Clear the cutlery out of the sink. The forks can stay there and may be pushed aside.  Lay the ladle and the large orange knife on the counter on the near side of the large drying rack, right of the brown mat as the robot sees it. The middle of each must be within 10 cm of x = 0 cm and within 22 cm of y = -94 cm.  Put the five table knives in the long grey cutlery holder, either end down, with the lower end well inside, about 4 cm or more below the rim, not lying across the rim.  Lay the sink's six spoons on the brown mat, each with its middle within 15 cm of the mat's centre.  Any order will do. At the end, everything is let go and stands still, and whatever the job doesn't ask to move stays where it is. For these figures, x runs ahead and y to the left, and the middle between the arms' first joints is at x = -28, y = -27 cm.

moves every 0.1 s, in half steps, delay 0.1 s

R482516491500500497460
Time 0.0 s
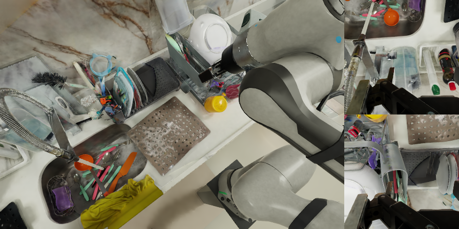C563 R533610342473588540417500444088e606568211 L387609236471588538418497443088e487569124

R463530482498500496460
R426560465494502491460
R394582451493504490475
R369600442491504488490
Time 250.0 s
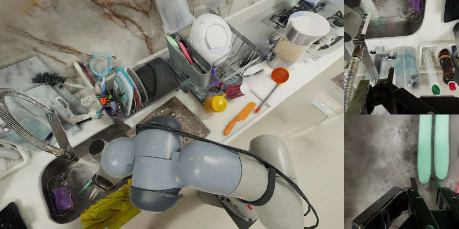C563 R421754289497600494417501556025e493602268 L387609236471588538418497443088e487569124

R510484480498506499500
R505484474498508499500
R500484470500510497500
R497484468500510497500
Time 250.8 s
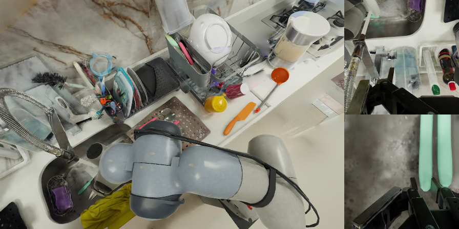C563 R421754284498600494421502561025e493601265 L387609236471588538418497443088e487569124

R500484497
R500486497
R500486497
R500486497
R500486497
R500486497
R502488497
R504492498
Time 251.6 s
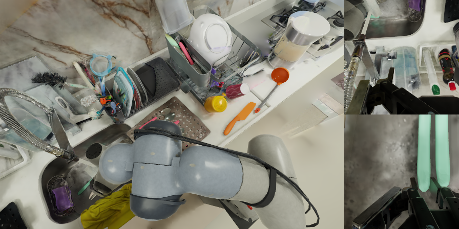C563 R420753284497600494421501561025e493601265 L387609236471588538418497443088e487569124

R506496499
hold
hold
hold
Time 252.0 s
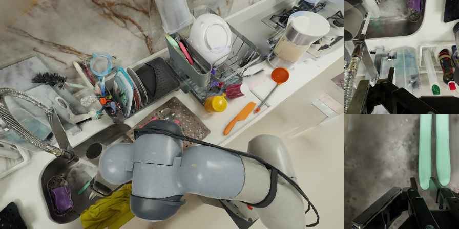C563 R421752284497600495421501561025e494599265 L387609236471588538418497443088e487569124

R496502499
R496502499
R496502499
R497502500
R497502500
R496502502
R500500507500498500500
R502498514500496503500
R504500518
R507504520
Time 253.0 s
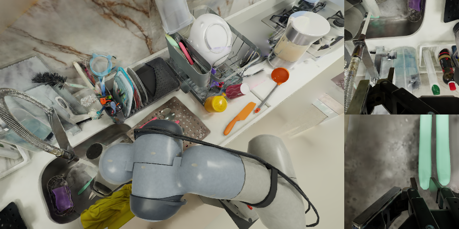C563 R421752284496600495421500561025e494599265 L387609236471588538418497443088e487569124

R510508517
R509510512498494499500
R507510508498494499500
R505510504498494499500
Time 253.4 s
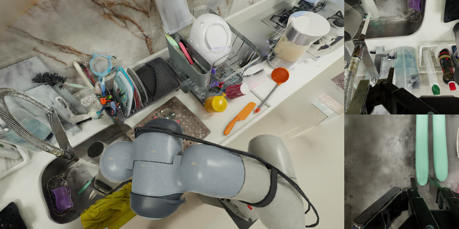C563 R421752286496600495421500562025e494599266 L387609236471588538418497443088e487569124

R501510498498494499500
R499510492498494499500
R494510488498494499500
R491510486500494500500
R490512490500494500500
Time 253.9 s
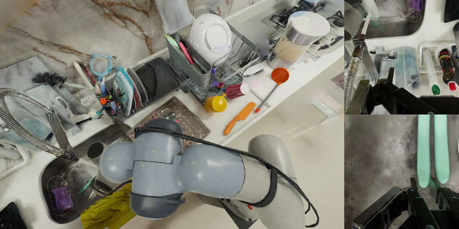C563 R421752285496600495421500562025e494599265 L387609236471588538418497443088e487569124

R491514496
R493514500
R493514502
R493514502
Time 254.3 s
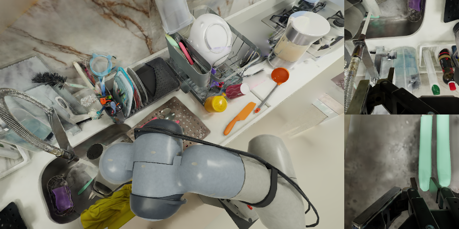C563 R421752283496600494421500561025e494600265 L387609236471588538418497443088e487569124

R493514502
R493514502
R493514502
R495512504
R498510503
R498504503
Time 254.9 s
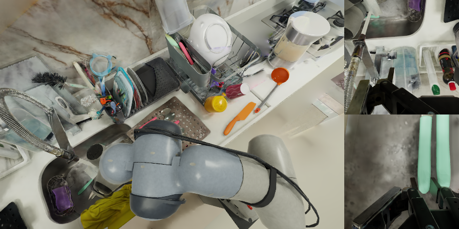C563 R420753283496600494420500560025e493601265 L387609236471588538418497443088e487569124

hold
hold
R503498502
R505498504
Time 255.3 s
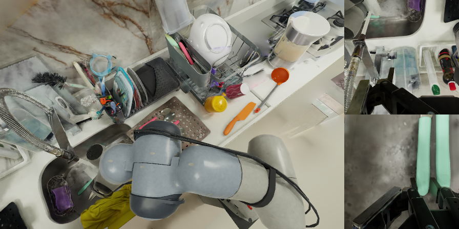C563 R419754283496600494420500560025e493602265 L387609236471588538418497443088e487569124

R505498504
R503498502
hold
hold
hold
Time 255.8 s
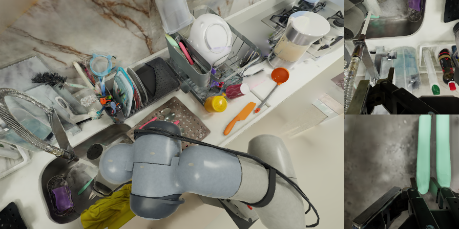C563 R420754284496600494420500560025e493602265 L387609236471588538418497443088e487569124

hold
R501498498500500500475
R501498498500500500475
R503498500500500500477
R503498500500500500484
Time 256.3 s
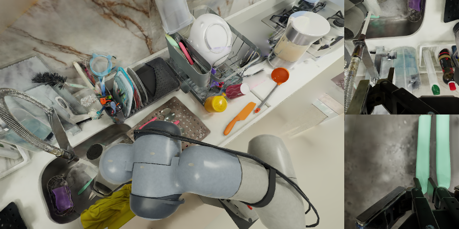C563 R419754284496600494420500560016e493601265 L387609236471588538418497443088e487569124

R503498500500500500484
R503498500500500500484
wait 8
R511486496
R516472492498500503490
R522448491497498508490
R520428493495498514490
R518424493495498514490
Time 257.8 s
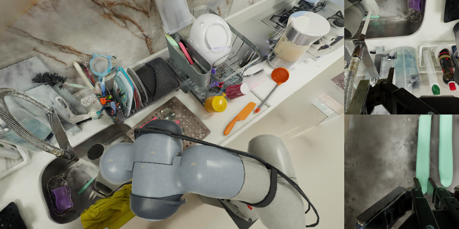C563 R421752284495600495419499559016e494599265 L387609236471588538418497443088e487569124

R516428495494498511490
R511448498494500508490
R505468496495502506490
R500486497496502505490
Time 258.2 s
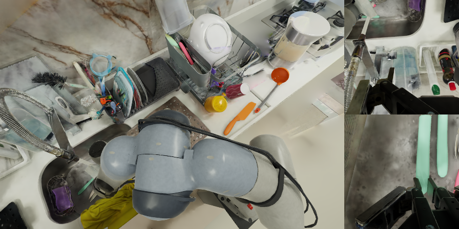C563 R424743283492599494418497557016e497590266 L387609236471588538418497443088e487569124

R497496498496502505490
R494498498496502505490
R491498498496504505490
R491498498496504505490
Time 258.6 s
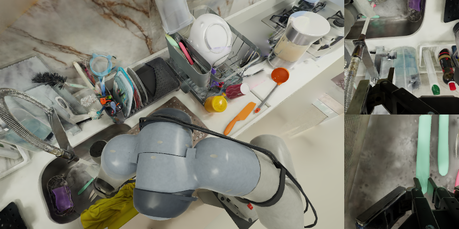C563 R425742283492599494418497557016e498589267 L387609236471588538418497443088e487569124

R494498498
R496498499
hold
hold
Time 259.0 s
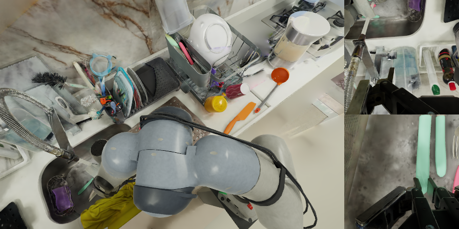C563 R424742283490599493419496558016e498589268 L387609236471588538418497443088e487569124

hold
hold
R505476506499496502490
R512452514499492504490
R532410534500484510490
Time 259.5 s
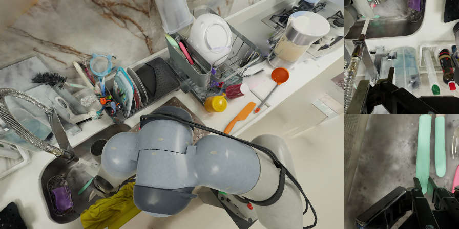C563 R423741283489599492418495557016e499587269 L387609236471588538418497443088e487569124

R549374552501478516490
R569348569503472520490
R581334578503470522490
R589332584507468520490
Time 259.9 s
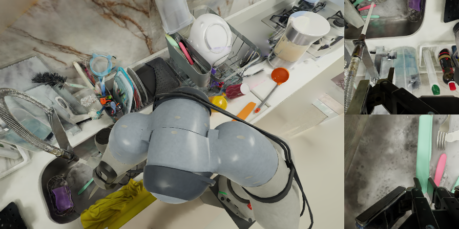C563 R427725292481598492413487547016e508576275 L387609236471588538418497443088e487569124

R591336585510468520490
R589342584512468517490
R585348581515468514490
R582352581516468509490
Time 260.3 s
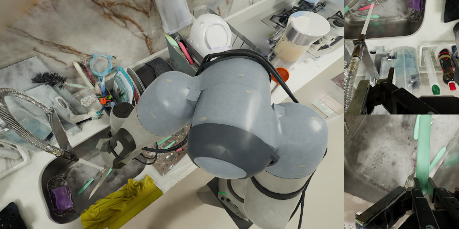C563 R438701308471595494408474530016e528558280 L387609236471588538418497443088e487569124

R577352580515470506490
R576352582516470505490
R575352583518472503490
R579354589522472501490
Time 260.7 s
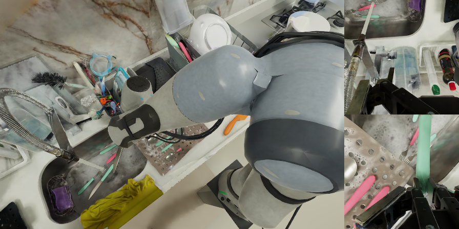C563 R449680322467594498406467512016e546548275 L387609236471588538418497443088e487569124

R581356595524472498490
R583358599526472495490
R585360601528474493490
R582362604530474490490
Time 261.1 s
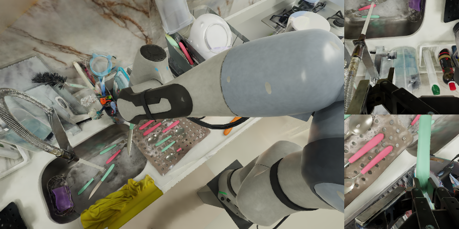C563 R460658337465594505406465494016e560543267 L387609236471588538418497443088e487569124

R580360607531474488490
R579360611532476487490
R579362614532476487490
R578368613532478484490
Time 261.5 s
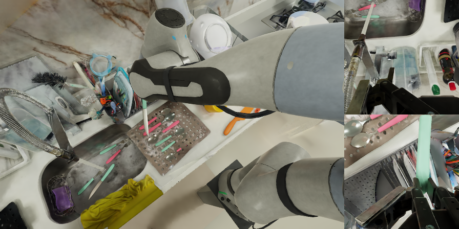C563 R472638352466593516407471476016e569542259 L387609236471588538418497443088e487569124

R577374610530480483490
R572386601529484482490
R567398595528486483490
R559412584525490484490
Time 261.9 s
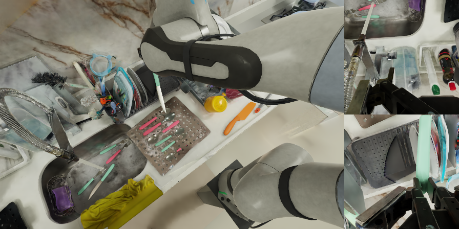C563 R483620367469591527410481462016e573542256 L387609236471588538418497443088e487569124

R556422579522492484490
R552430574520492483490
R552436571519494484490
R553440572519496484490
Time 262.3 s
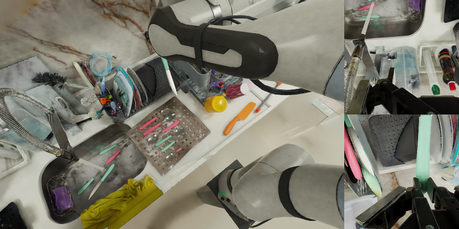C563 R490610377472589536412490454016e575542255 L387609236471588538418497443088e487569124

R555442573518496486490
R554444575518496486490
R553446577520496487490
R550450577520498487490
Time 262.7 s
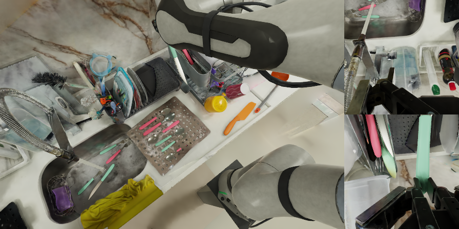C563 R496602385474586543413499450016e575542256 L387609236471588538418497443088e487569124

R547456578518500489490
R545460576518500489490
R543464580519500492490
R540468577517500490490
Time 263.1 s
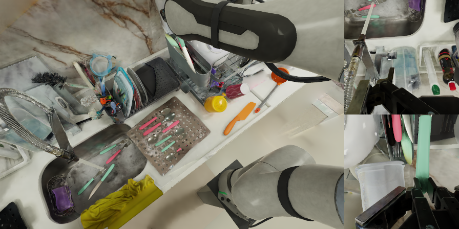C563 R503597392475583549415506448016e575542256 L387609236471588538418497443088e487569124

R538472576517500490490
R525480564512502491490
R514488551508504493490
R506492542505504494490
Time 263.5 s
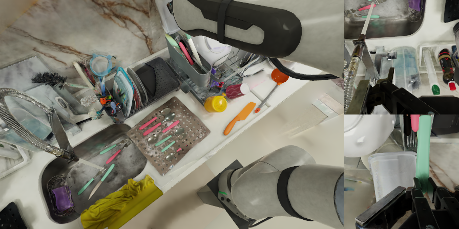C563 R507593397476580554416510447016e576542256 L387609236471588538418497443088e487569124

R503494540505504494490
R504494538504504495490
R504494538504504495490
R502496534502504497490
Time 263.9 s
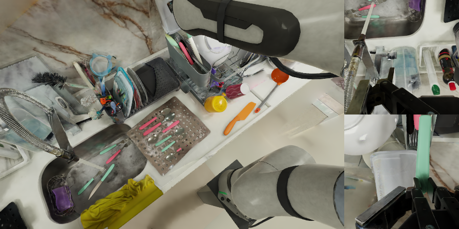C563 R508593399476580555416512447016e575542257 L387609236471588538418497443088e487569124

R501498526
R498498513
R496498502
R498498493
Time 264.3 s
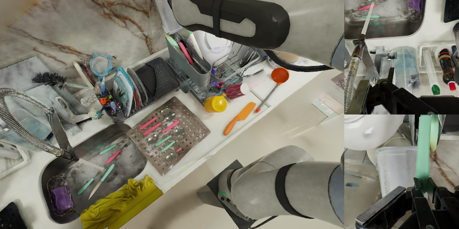C563 R508593404479580556416514448016e574542260 L387609236471588538418497443088e487569124

R499498492
R500498490
R500498490
R502498491
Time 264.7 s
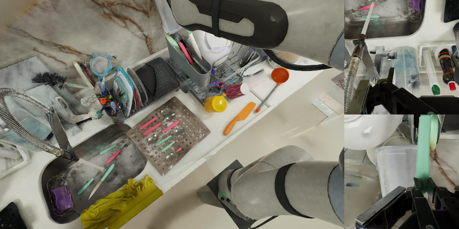C563 R508593404479580556415513449016e573542261 L387609236471588538418497443088e487569124

R503498492
R503498492
R503498492
R503498492
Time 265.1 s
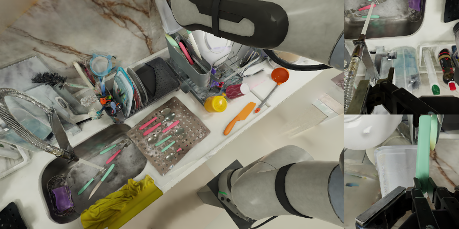C563 R507593404478580556415513449016e573542261 L387609236471588538418497443088e487569124

R503500492
R503504492
R503506492
R502506494
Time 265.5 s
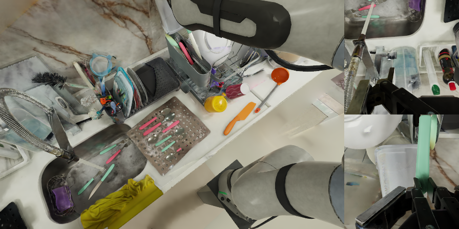C563 R508592403478580556415513449016e574542260 L387609236471588538418497443088e487569124

R502504497
hold
hold
hold
